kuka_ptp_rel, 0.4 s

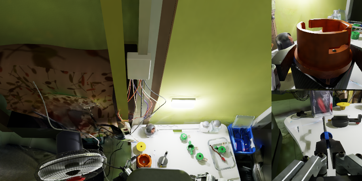R joints -100 43 32 87 34 35 -70, 206 -216 40, 26 93 -24, 96 -27 1, 6. L joints 108 -70 -21 -114 -4 -21 29, 269 9 110, 67 -74 -8, -74 -67 0, 82. Camera 15 54 1300, 49 1 -87, 2 -100 0

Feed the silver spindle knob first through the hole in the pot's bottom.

R: PTP_REL {A1 -3.79, A2 -2.51, A3 4.19, A4 8.48, A5 -6.65, A6 -2.14, A7 5.01}
R: GRIP(0.0)
L: GRIP(41.2)
